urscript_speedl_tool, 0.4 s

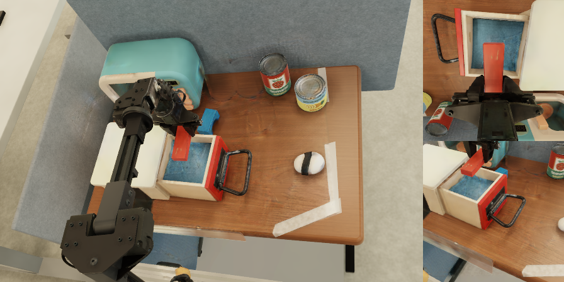R -248 617 374, -2 100 4, -99 -3 15, 28. Camera 744, -26 85 47, 96 29 0

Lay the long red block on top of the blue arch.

speedl(in_tool([-0.045, -0.011, 0.000, 0.00, 0.02, 0.70]), a=5)
rq_move(143)
